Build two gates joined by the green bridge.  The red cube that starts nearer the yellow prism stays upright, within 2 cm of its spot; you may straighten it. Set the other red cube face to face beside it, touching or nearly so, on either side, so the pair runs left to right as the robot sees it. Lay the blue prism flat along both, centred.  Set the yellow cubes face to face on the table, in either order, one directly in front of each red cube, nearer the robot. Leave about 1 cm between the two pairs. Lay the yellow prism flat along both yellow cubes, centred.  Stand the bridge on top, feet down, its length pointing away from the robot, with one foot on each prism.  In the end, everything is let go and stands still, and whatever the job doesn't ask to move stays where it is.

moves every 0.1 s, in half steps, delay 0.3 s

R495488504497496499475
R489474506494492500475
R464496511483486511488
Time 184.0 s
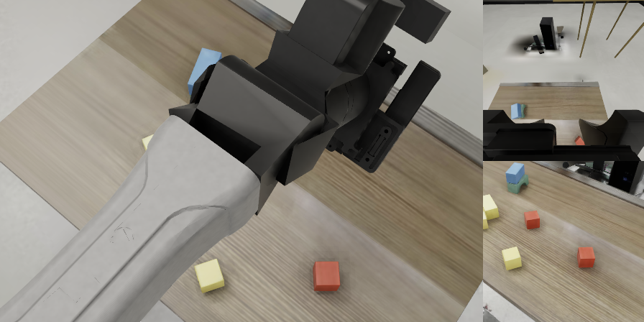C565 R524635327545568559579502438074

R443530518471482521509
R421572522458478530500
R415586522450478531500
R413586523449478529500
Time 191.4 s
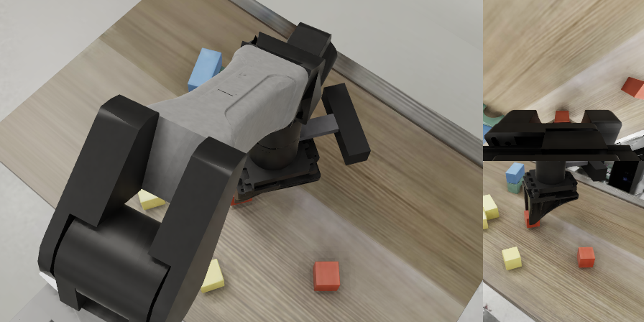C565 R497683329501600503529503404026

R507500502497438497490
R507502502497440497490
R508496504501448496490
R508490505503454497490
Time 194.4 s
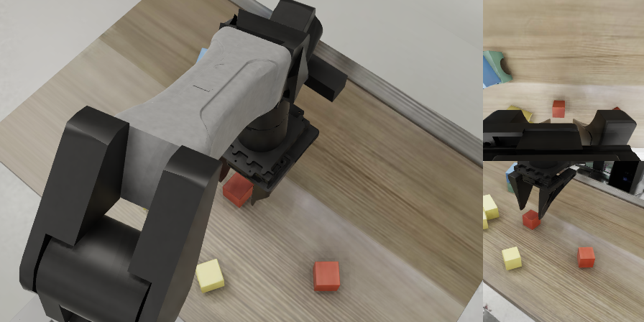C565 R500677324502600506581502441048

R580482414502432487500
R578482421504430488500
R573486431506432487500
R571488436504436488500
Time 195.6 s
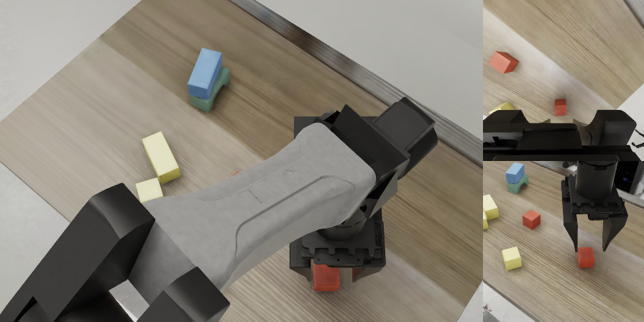C565 R524677297505600505600495498048

hold
hold
R499498503
R499498503
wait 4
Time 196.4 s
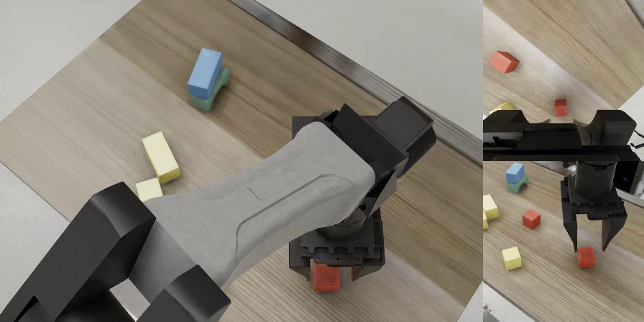C565 R524677297505600505600495499048

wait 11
R501506504
R499514504497500503500
R499528504496500506500
R501536504494500506500
R504532505496500506500
R504528505496500506500
R505520507
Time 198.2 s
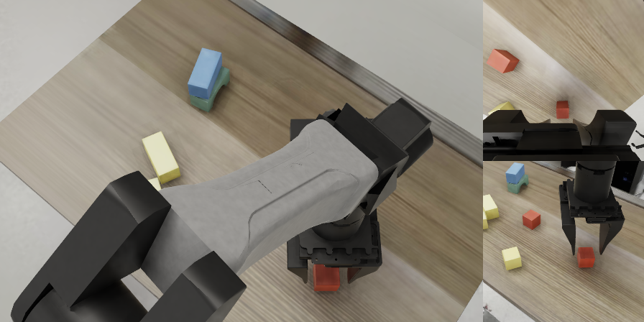C565 R523681297501600502600499499048

R507512508
R508504510
R507502508
R505502507
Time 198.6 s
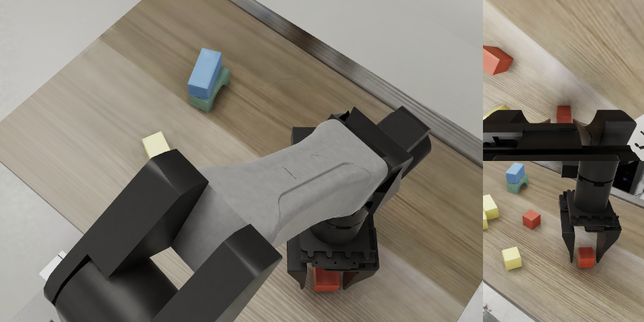C565 R523685297498600498600502499048

R506502506
R506502506
R504502505
hold
hold
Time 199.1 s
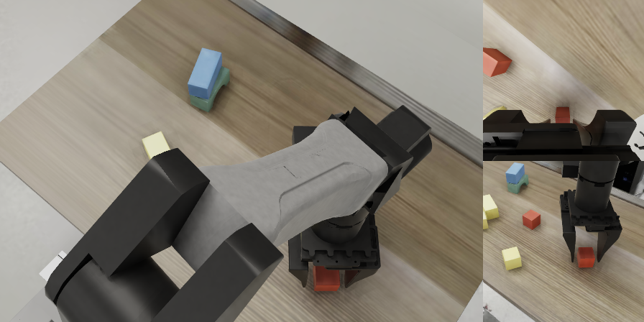C565 R523685297499600499600501500048

hold
hold
R500500500500500500460
R500500500500500500460
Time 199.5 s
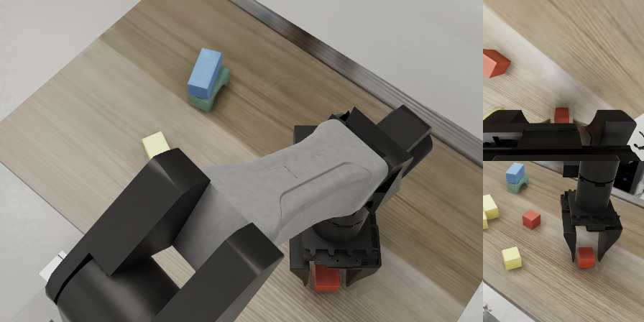C565 R524685298499600499600501500048

R500500500500500500467
R498500501500500500476
R498480501505500496476
R497458499508500493476
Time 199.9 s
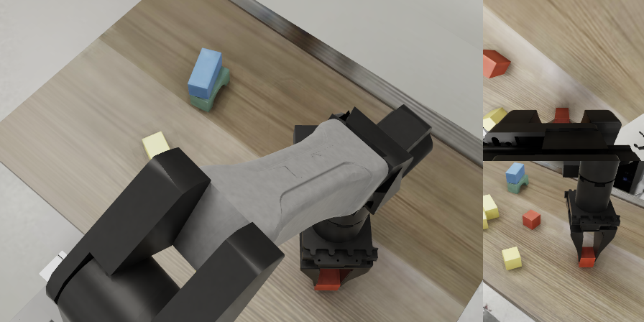C565 R524685298499600500600501500025

R503430520512488487490
R509408542515476482490
R492414560515454482490
R470432564511438483490
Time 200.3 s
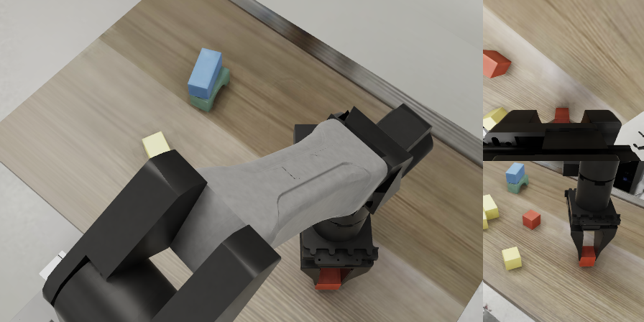C565 R523682298500600500600500500025

R450452561504428488490
R447460560502424489490
R453464564506424487490
R459464568510426486490
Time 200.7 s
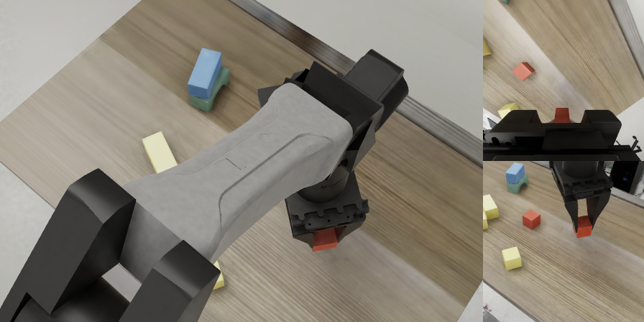C565 R519673309506600508596492528025

R461470563513430489490
R462476560514436493490
R470508522499458498490
R476538487485476501490
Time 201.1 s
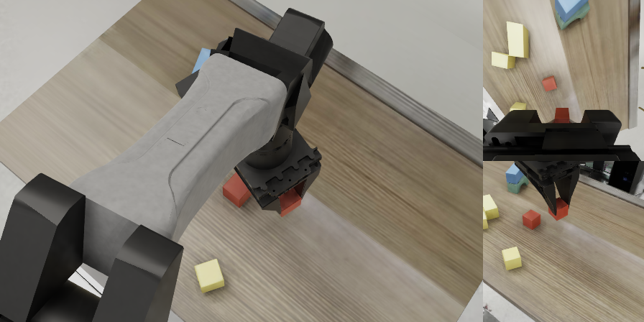C565 R510671320505599511577489562025

R487538475485490501490
R490534472486494503490
R495518481492496501490
R496512484494496500490
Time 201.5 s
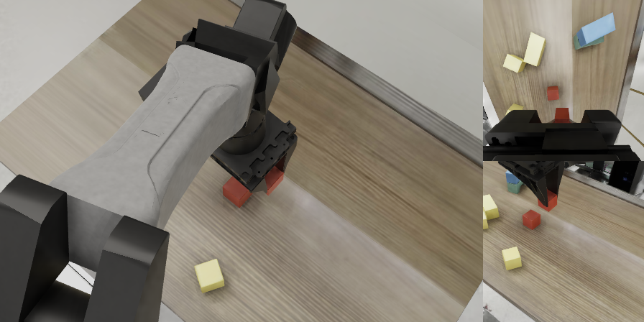C565 R506673324504599511566489574025

R496512484494498500490
R496512484494498500490
R497510486
R499506492
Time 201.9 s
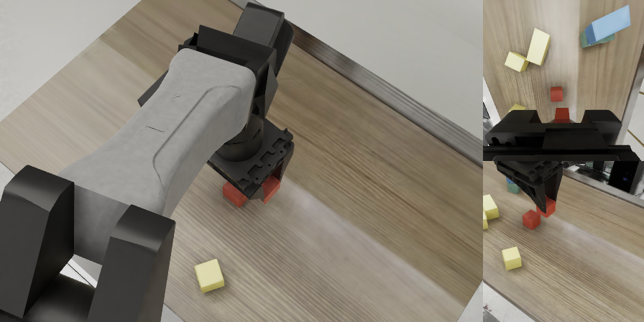C565 R506674323503599510566490575025

R499502496
hold
hold
hold
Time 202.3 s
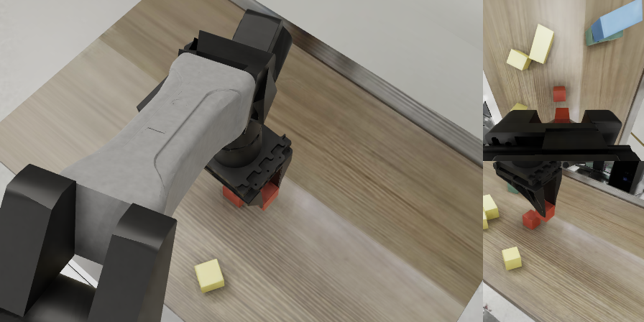C565 R506675321503600508565492576025

hold
R497510499496500501490
R496520499494500502490
R494534500489500504490
R494542502489500504490
R495540504491500503490
R496534506492502503490
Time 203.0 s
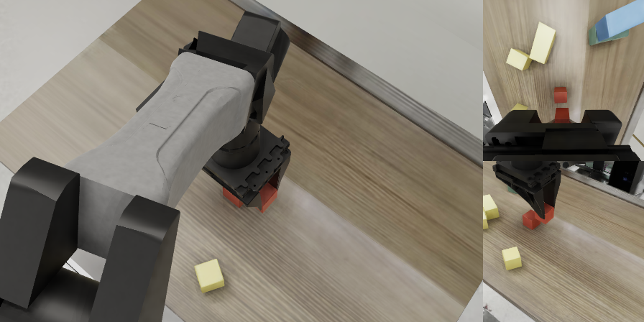C565 R505678321502600504564495576025

R495524504494502502490
R498516505
R499506504
R499502504
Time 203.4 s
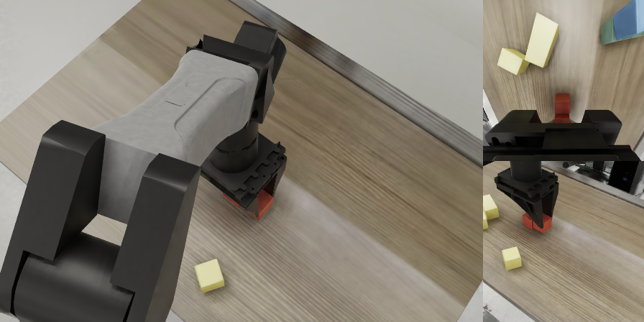C565 R504684321500600498563501577025

hold
hold
hold
hold
hold
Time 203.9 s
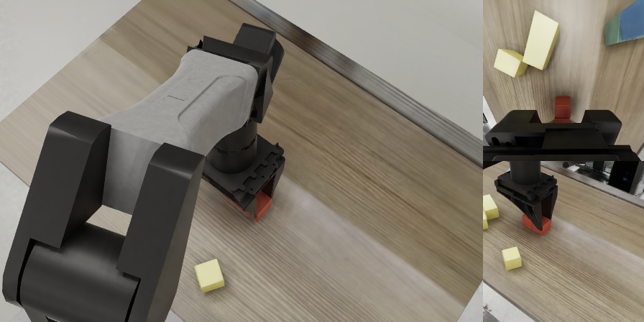C565 R504685322500600498563501577025

hold
R501498502500500500526
R501498502500500500526
R501478502506500498525
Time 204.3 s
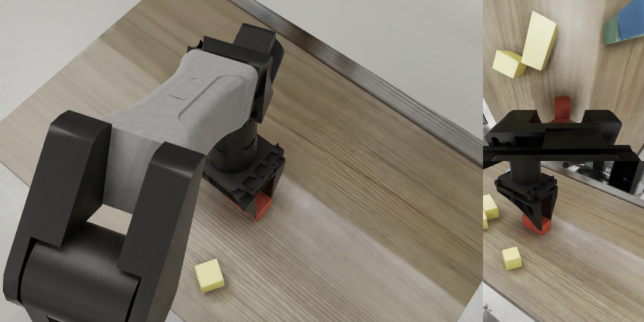C565 R504685322500600498564501576025

R501458502512500498500
R501450502513500495500
R501444502515500495500
R480432520519508500500
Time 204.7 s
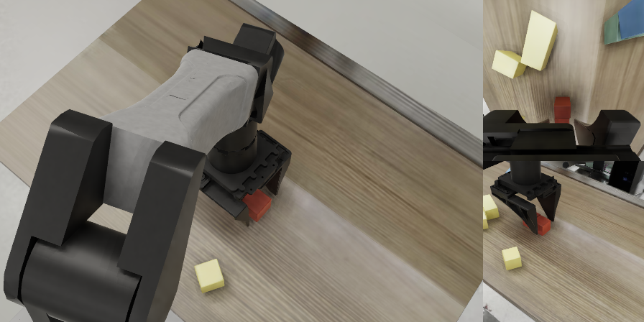C565 R504685322500600499565501576051

R460420536523518505500
R424424542524534508500
R397434537523550511500
R376454528519560517500
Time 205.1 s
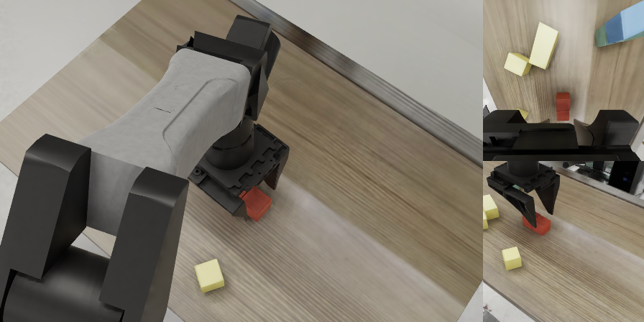C565 R501678322501600502566497575051

R372466523518568519500
R393496503507568512500
R414522484496564506500
R441524483495550504500
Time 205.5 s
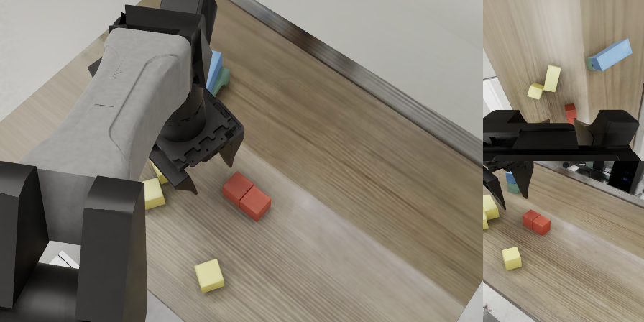C565 R484673327499600509581495559051

R461526480492538503500
R483516487496524501500
R493506492498514501500
R499504492497508499500
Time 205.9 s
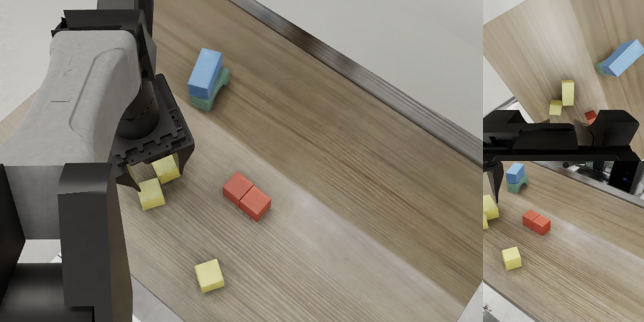C565 R471676327499600509593498538051

R500502494
R502502493
R502502493
R502502493
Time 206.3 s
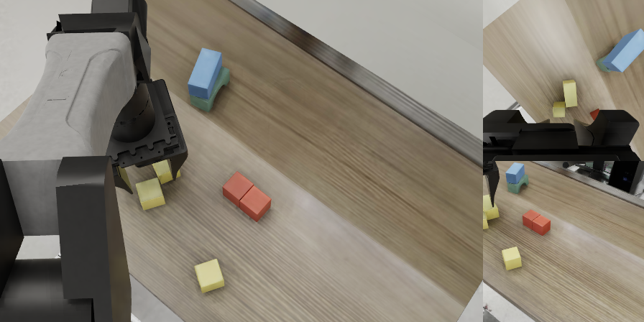C565 R471677326499600509595498532051

R500502494
R501502496
hold
hold
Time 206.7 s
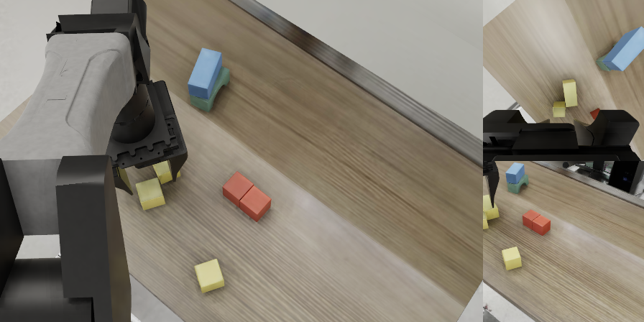C565 R471677326499600508595498532051

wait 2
R500508500498500501500
R500516500494500500500
R500528500490500502500
R500536500489500500500
R501534504492500501500
R500528506494500500500
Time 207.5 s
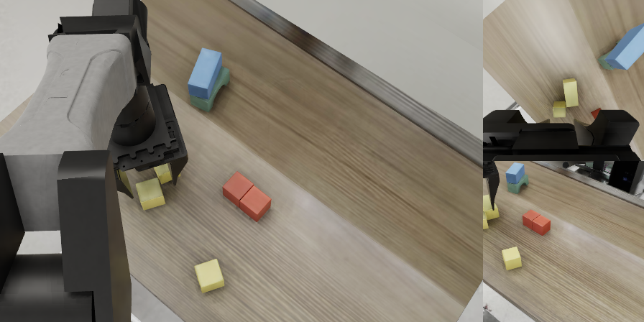C565 R471679325500600504595499532051

R499520504
R500514506
R501508508
R500506506
